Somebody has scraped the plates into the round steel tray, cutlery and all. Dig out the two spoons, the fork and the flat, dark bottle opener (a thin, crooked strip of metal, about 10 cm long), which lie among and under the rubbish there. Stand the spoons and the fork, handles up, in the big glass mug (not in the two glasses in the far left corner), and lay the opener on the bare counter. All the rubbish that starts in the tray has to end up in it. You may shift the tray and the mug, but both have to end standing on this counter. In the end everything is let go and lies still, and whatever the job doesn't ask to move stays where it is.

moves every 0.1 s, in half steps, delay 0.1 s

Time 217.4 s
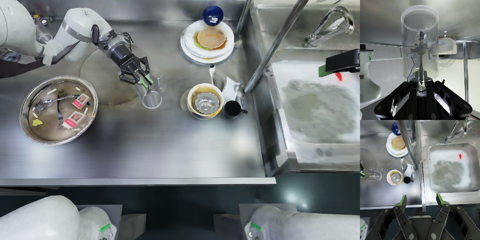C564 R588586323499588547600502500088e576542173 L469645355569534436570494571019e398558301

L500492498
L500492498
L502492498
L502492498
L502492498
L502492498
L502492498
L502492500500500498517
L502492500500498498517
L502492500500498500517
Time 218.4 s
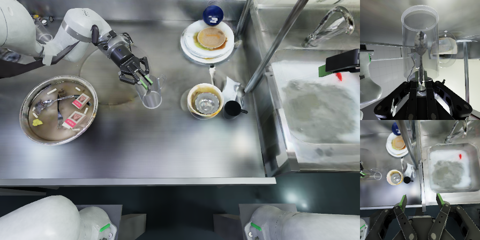C564 R588586323499588547600502500088e576542173 L469645354569533435570493571023e398558301

L502492500500498500509
L492468508503492505500
L483444514508488508500
L460420521516478519500
L440404523522470528500
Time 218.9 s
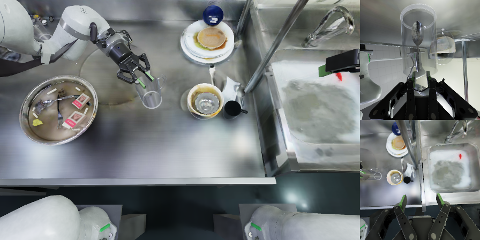C564 R588586323499588547600502500088e576542173 L468642356570535437569492572035e398556300

L418426510526464533500
L407454494525460538500
L430482480515468532500
L429502475513468530500
L428514479515468530500
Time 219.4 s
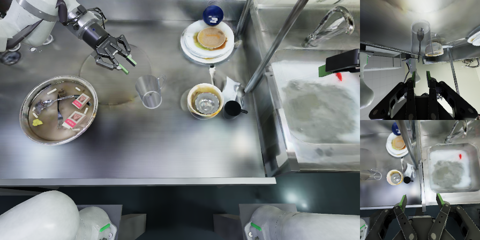C564 R588586323499588547600502500088e576542173 L453630361572554456557491582035e398538286

L441516484513472524500
L431512484514470526500
L421510485517470529500
L435508485514474526500
L427506483514472528500
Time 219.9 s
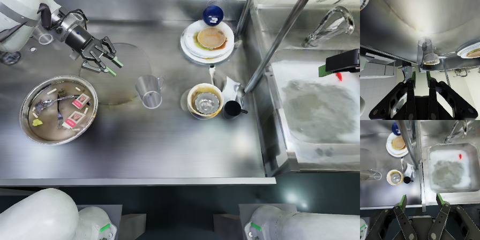C564 R588586323499588547600502500088e576542173 L440633361568567472545492589035e401529276

L420506483515470530500
L433506484512472526500
L426510481510470528500
L420516483511468530500
L433514486508470527500
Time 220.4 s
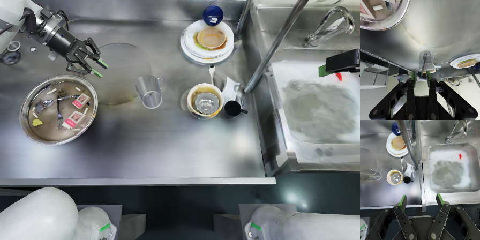C564 R588586323499588547600502500088e576542173 L427635361560579487534490594035e406523268

L427520483506468529500
L421524485507466531500
L429524483504470530500
L422530480503470532500
L416534480501470534500
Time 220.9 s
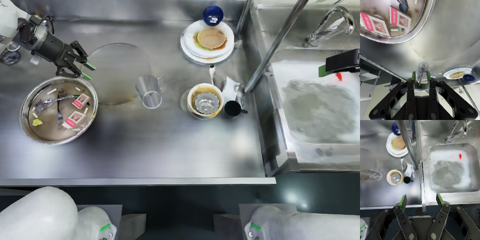C564 R588586323499588547600502500088e576542173 L414639362549587501519488597035e409520263

L422532480501474533500
L420536479501472533500
L414540480499470535500
L422536480499472533500
L420538481499472533500
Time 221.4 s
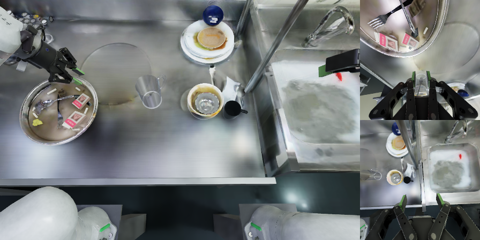C564 R588586323499588547600502500088e576542173 L400646362533594508506489599035e409520261

L417542485499472535500
L426540488499474531500
L426544491499472531500
L425550496496472529500
L434550500498474527500
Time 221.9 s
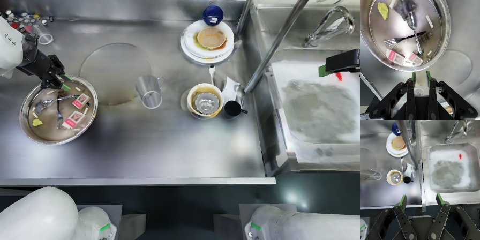C564 R588586323499588547600502500088e576542173 L385652359513599511493490599035e408520262

L441560503497476523500
L450566507498478521500
L457566507500482518500
L470556511501486512500e489524545
L483550514502490508500e493524542
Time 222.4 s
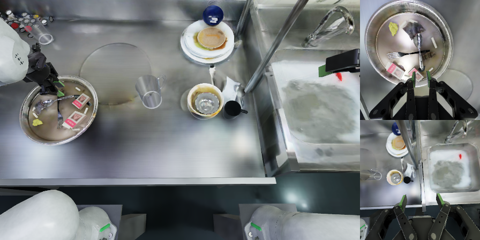C564 R588586323499588547600502500088e576542173 L374662358498600509481491598035e404523267

L489542517501494506500
L496538517503494505500
L497534515503496503500
L497532513
L494530511
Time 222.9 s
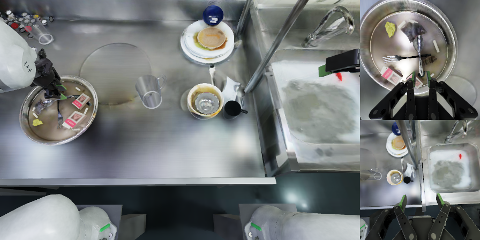C564 R588586323499588547600502500088e576542173 L373669359496600508479491597035e403526272

L495528513
L495528513
L497524513
L499520513503496503500
L498514511503496503500
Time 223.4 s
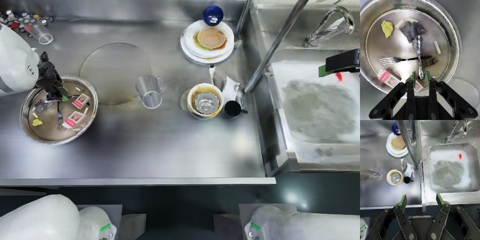C564 R588586323499588547600502500088e576542173 L372672359496600508479491597035e402528274

L500510510
L498508511
L498506509
L498508509
L500508508
L500508508
L500508508
L500508508
L500508508
L499508506
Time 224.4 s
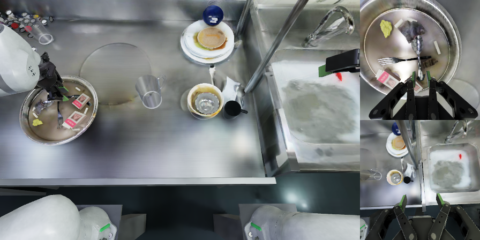C564 R588586323499588547600502500088e576542173 L372673360495600509479491597035e402529275

L501506504
L498504502
hold
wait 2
L500508500500500502496
L502516500
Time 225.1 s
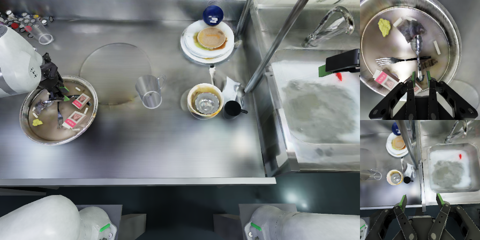C564 R588586323499588547600502500088e576542173 L372674361494599509478490597035e401529276

L505522497500498500494
L507524494
L505522495
L501518496
L502514498
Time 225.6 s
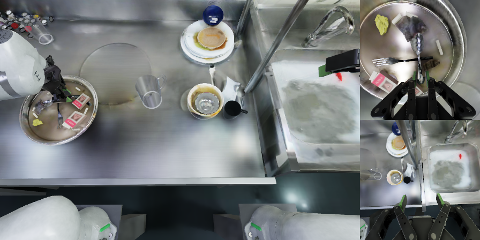C564 R588586323499588547600502500088e576542173 L373677360494599509477490597029e401531278

L500512498
L500510500
L500508500
L500508502
L500508502
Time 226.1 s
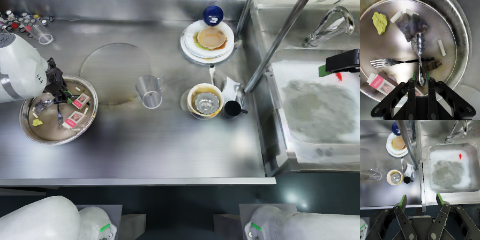C564 R588586323499588547600502500088e576542173 L373679360494599509477490597029e400532279

L500508502
L500510502
L500510502500500500470
L500510500500500500470
L500510500500500500471
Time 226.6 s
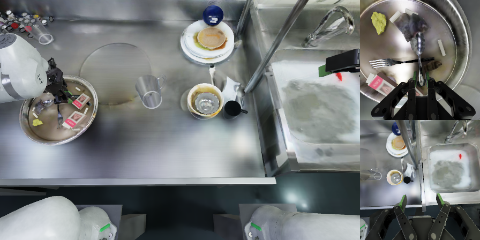C564 R588586323499588547600502500088e576542173 L373680360494599509477489597023e400532279

L501506496498500500482
L501506496498500498482
L501506496498500498482
L501506496
L501506496
L501506496
L501506496
L508500500
L515494505
L522460506499500496490
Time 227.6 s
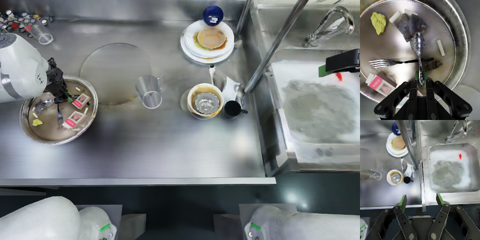C564 R588586323499588547600502500088e576542173 L373680361494599509477489597018e401532279

L526426507
L527382500502500491490
L526344488503498487490
L546330476506502478490
L538366469504504483490
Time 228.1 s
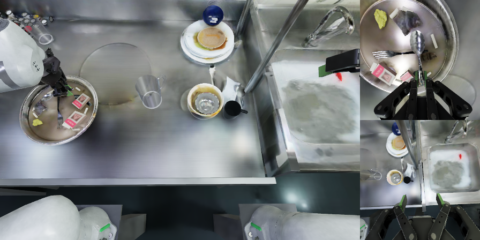C564 R588586323499588547600502500088e576542173 L377669364498600509476491597018e403528275

L561380462507508478490
L592400462508510472490
L619404464510512463490
L632402465511514459490
L634400465511514459490
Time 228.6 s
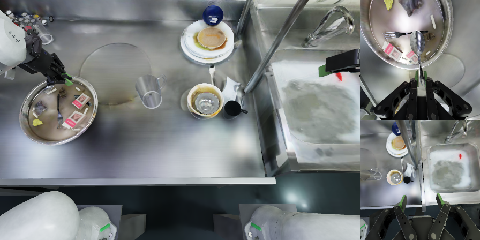C564 R588586323499588547600502500088e576542173 L390650363517598513477491597018e410520262

L632398465513514458490
L632398467513512458490
L632400469513512458490
L632400469513512458490
L635402473515512458490
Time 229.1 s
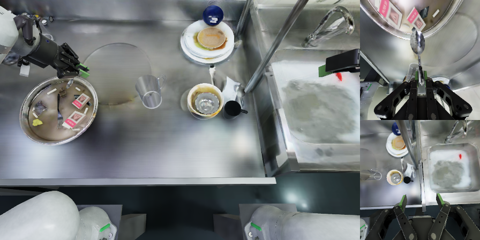C564 R588586323499588547600502500088e576542173 L415634361546588515481493598018e417516253

L638402474515512458490
L625414475515510464490
L613426475514508468490
L604434477514508470490
L573452478512506479490
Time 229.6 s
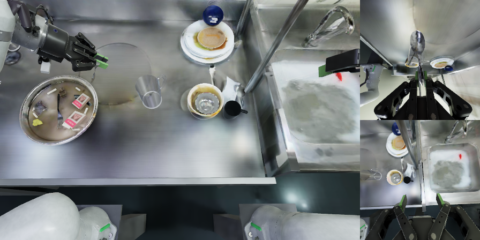C564 R588586323499588547600502500088e576542173 L437620359567573515485494599018e422515248

L575460479512504481490
L582464480512504481490
L598462479511504477490
L577468479511504483490
L577474479511502485490
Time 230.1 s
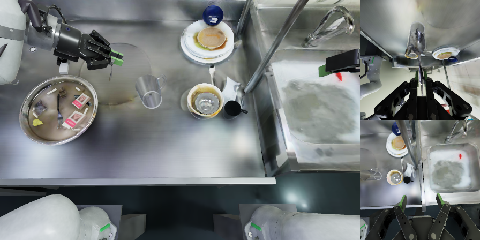C564 R588586323499588547600502500088e576542173 L452616358577562513488494599018e423515248

L582478480513502483490
L590482480513502483490
L573484480511502485490
L566486484510502488490
L555488488510500490490
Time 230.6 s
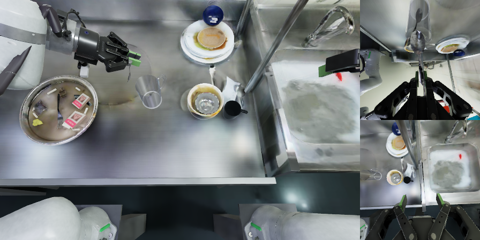C564 R588586323499588547600502500088e576542173 L466614356583555512489494599018e424515248

L551490491510500490490
L545492492510500492490
L540494493510500492490
L532496497509498494490
L528496498509498494490
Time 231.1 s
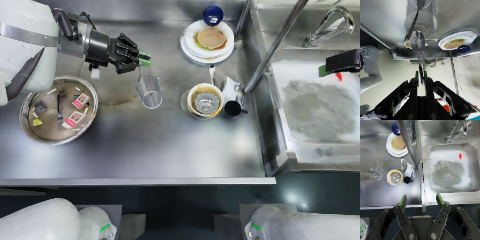C564 R588586323499588547600502500088e576542173 L474614355586550511491494599018e425515248

L527498500509498494490
L527498500509498494490
L527500500509498494490
L523500501509498496490
L517500502509498496490
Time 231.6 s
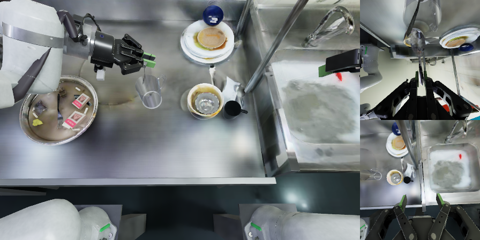C564 R588586323499588547600502500088e576542173 L477613354587548511491494599018e426515248

L511500504510498498490
L509498504510496498490
L507498505510496498490
L509498502508496498490
L509498502508496498490
L509498502508496498490
L509498502508496498490
L509498502508496498490
L509498502508496498490
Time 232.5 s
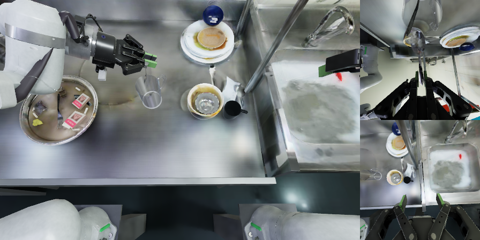C564 R588586323499588547600502500088e576542173 L478614355587548511491493599018e426515248

L506498499508498498490
L503498497
L500496498
L500496498
L500496498
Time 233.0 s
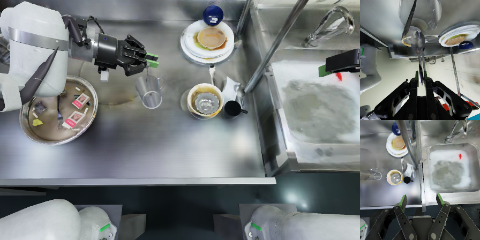C564 R588586323499588547600502500088e576542173 L479614355588546513490490599018e426515248

L500496498
L500496498
L500494498
L500494498
L498496498
L493510497501500496490
L487526499502500489490
L477552499502502481490
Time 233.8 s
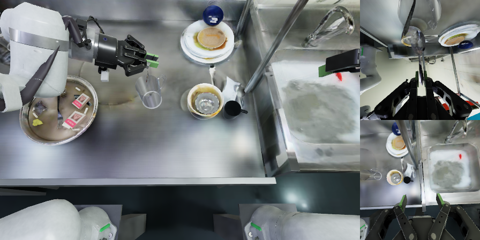C564 R588586323499588547600502500088e576542173 L479614355588546514490490599018e425515249

L468572503502504471490
L462584506501504469490
L462588512501504467490
L467584517500504473490
L474570522499502478490
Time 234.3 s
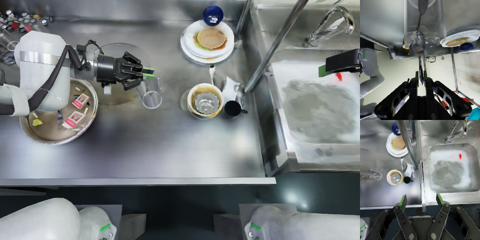C564 R588586323499588547600502500088e576542173 L474629353592536514489489599018e418519261

L480550523500502482490
L484538520501504485490
L485528516501504487490
L485522514502504489490
L486520509500504492490
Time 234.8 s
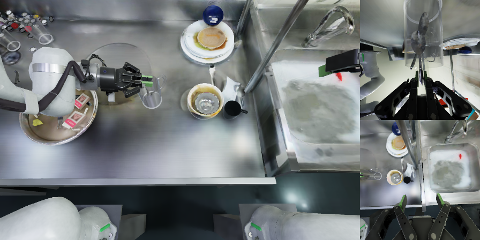C564 R588586323499588547600502500088e576542173 L472640355595529514488490599018e411525273

L487516507500504492490
L489514505500504492490
L489514505501504494490
L489516505501504494490
L489514505501504494490
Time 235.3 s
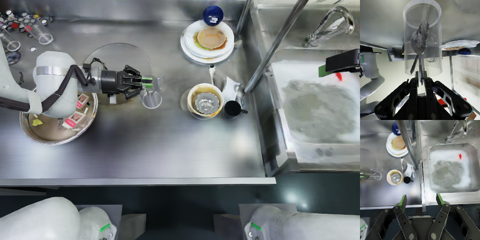C564 R588586323499588547600502500088e576542173 L471644356595528515488490599018e409528277

L491510504501504496490
L491506504499504496490
L491502504499504496490
L491500504499504496490
L491500504499504496490
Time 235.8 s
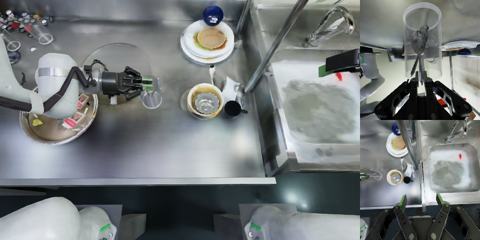C564 R588586323499588547600502500088e576542173 L471645356595527515488490599018e408529278

L490500502499504496490
L490500502499504496490
L490500500499506496490
L492500500499506496490
L493500497499506496490
L493498495499506496490
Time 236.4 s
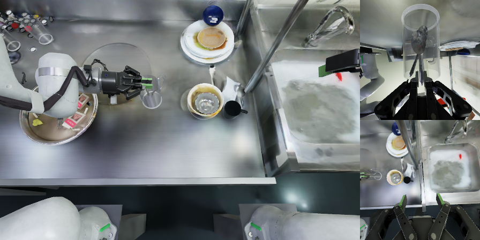C564 R588586323499588547600502500088e576542173 L471645357595527515487489599018e408529279

L493498495499506496490
L493498495500506498490
L493498495500506498490
L492496493500506498518
L492496493500506498518
L492496493500506498518
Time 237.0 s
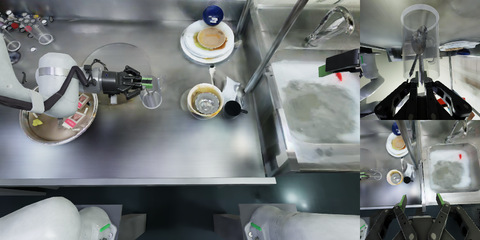C564 R588586323499588547600502500088e576542173 L471645357595527515487489599022e407530279

L492496493500506498510
L479472490498498502500
L467450489498488509500
L446426485494474520500
L432406478492464528500
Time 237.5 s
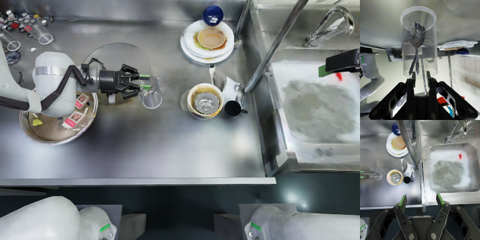C564 R588586323499588547600502500088e576542173 L468644358595527516486489598036e408528276

L419418475489454535500
L412438470487448536500
L407464469485446534500
L404484472484444530500
L403494478484444528500
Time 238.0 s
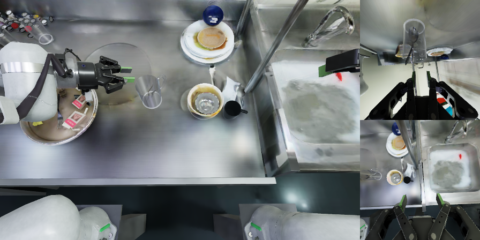C564 R588586323499588547600502500088e576542173 L453634358582545536465490593036e418517256

L402496482483444526500
L402494484482446522500
L405492486480446523500
L407490487480446521500
L409490487480446519500
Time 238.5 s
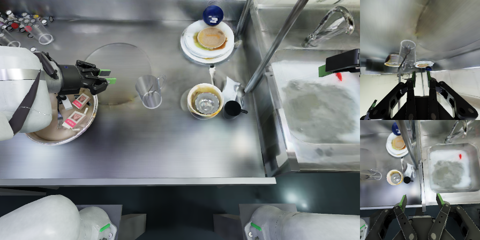C564 R588586323499588547600502500088e576542173 L434636357559563551439492579036e425514244

L411492485477446517500
L411494485477446517500
L410500483475448516500
L408506483473450516500
L406512484472450514500
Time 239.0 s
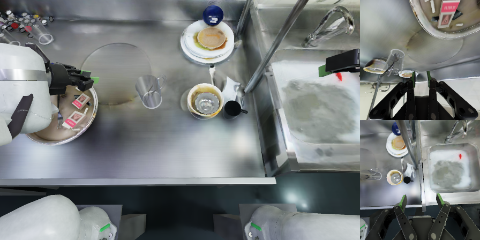C564 R588586323499588547600502500088e576542173 L417637357533576555418494557036e427514241

L405518486472450512500
L405530488472450510500
L408544491471450506500
L433540494479464505500
L434544498478464503500
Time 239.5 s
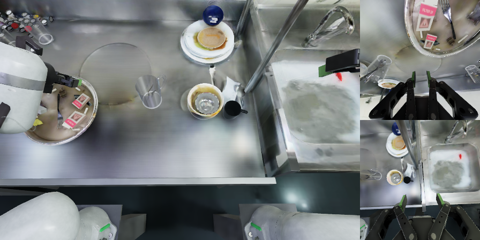C564 R588586323499588547600502500088e576542173 L400641355512587547405496532036e426514244

L429542503476462503500
L442530508482466502500
L437532512484464500496
L431536511481462498500
L445530512485468499500
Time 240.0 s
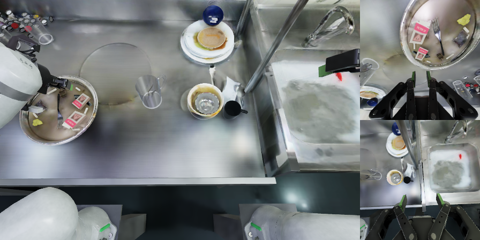C564 R588586323499588547600502500088e576542173 L388648353502594534401497514034e420515250

L437534514483466496500
L433540511478464493500
L443530510482468494500
L435534512480466492500
L431538511478464493500
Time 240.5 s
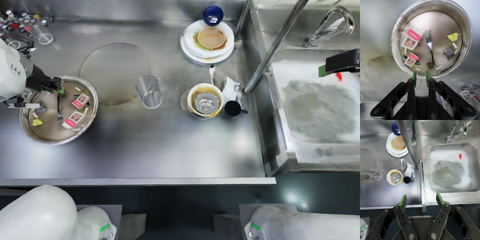C564 R588586323499588547600502500088e576542173 L376654353498598521400499494031e411518257

L445530512482470494500
L450542517484472493500
L461548519484474493500
L465552518484474493500
L478540521489480494500
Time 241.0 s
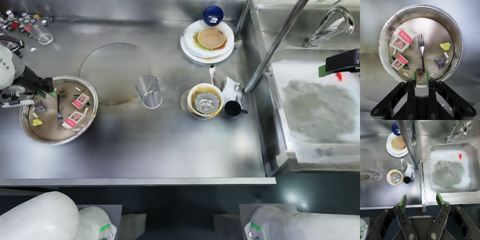C564 R588586323499588547600502500088e576542173 L364661352499600509403501478031e405522265

L489538523495486497500
L499534523499490496500
L502530518502490498500e517520541
L502526518502492498500e523518538
L502522518
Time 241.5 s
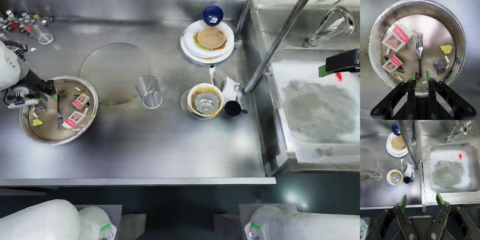C564 R588586323499588547600502500088e576542173 L362669353501600504404502471031e404527273

L504520520
L500520518
L498520517e521516530
L496518517e525516531
L498512517
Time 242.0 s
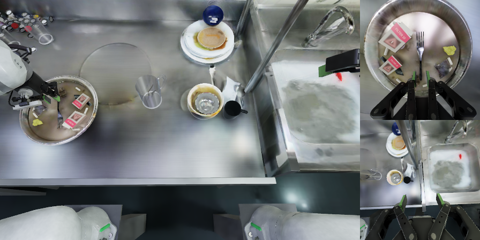C564 R588586323499588547600502500088e576542173 L362672353501600503404502470031e406529277

L500506518
L500502516
L497498515504496501500
L497498513504496501500
L498498511
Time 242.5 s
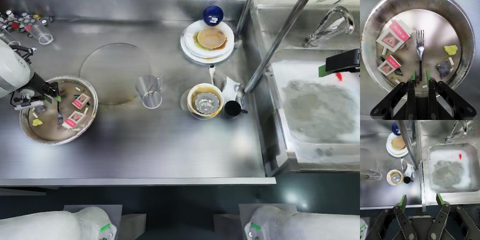C564 R588586323499588547600502500088e576542173 L362674354501600503405502470031e409530280

L502500510
L502502510
L502502510
L502502510
L502500510
L502500510
L502500508
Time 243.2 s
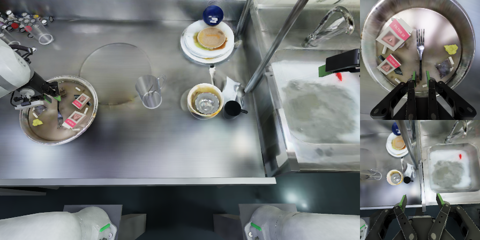C564 R588586323499588547600502500088e576542173 L362673355501600504405502470031e409530280

L499500506
L499500504
hold
hold
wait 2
L501502494502504500500
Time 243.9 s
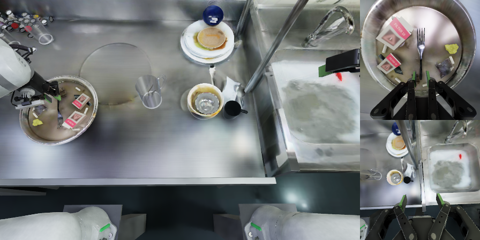C564 R588586323499588547600502500088e576542173 L362673355501600504405502469031e409530280

L501502485500506502500
L501512485500506500500
L503520487
L504524489e514510517
L504526491e517512521
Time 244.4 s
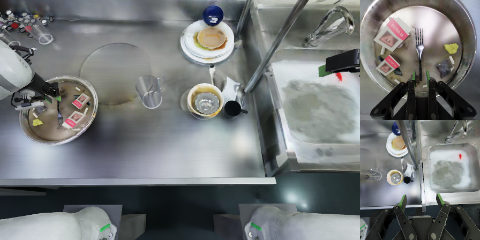C564 R588586323499588547600502500088e576542173 L362675355501600505404502472031e409531281

L503522495
L503520497
L502516500
L500512500
L498510500
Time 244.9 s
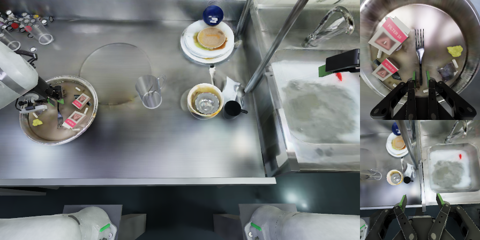C564 R588586323499588547600502500088e576542173 L362679354501600505404502472031e411533284

L500508502e513508512
L500508502e515508513
L502510502
L502510502
L502510500
